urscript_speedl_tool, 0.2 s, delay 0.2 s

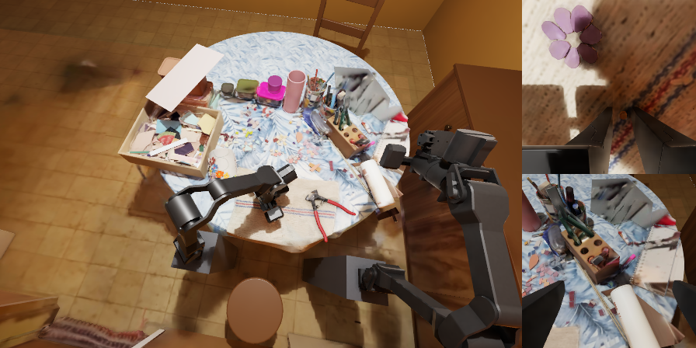R 420 525 297, 8 64 77, 99 3 -12, 86. L 18 801 220, -2 100 -1, 42 1 -91, 15. Camera 815, 1 92 39, 100 -1 0

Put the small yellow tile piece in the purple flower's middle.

speedl(in_tool([0.000, 0.000, 0.000, 0.00, 0.00, 0.00]), a=5) # right
rq_move(0) # right
speedl(in_tool([-0.002, 0.000, 0.001, 0.00, 0.01, -0.01]), a=5) # left
rq_move(250) # left
